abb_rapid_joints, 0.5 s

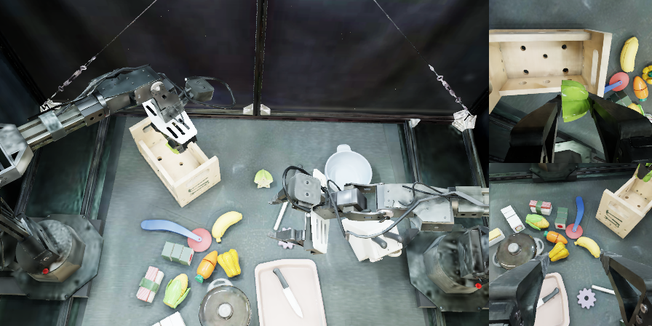R joints -6 -18 32 3 20 -3, 32 -34 250, 5 81 -58, 100 -7 -1, 58. L joints 41 0 9 -6 76 0, 226 182 185, -4 -12 -99, -74 -67 11, 25. Camera -238 18 1021, 45 1 -89, 3 -100 0
T_ROB_R: MoveAbsJ [-5.8,-17.5,32.0,3.4,20.1,-3.1], vmax, fine, tool0;
T_ROB_R: g_MoveTo 58.0;
T_ROB_L: MoveAbsJ [41.1,0.2,8.9,-6.2,76.1,-0.4], vmax, fine, tool0;
T_ROB_L: g_MoveTo 25.3;

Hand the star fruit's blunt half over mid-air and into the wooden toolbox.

T_ROB_R: g_MoveTo 58.3;
T_ROB_L: MoveAbsJ [42.8,3.5,5.6,-2.2,78.5,3.3], vmax, fine, tool0;
T_ROB_L: g_MoveTo 0.0;
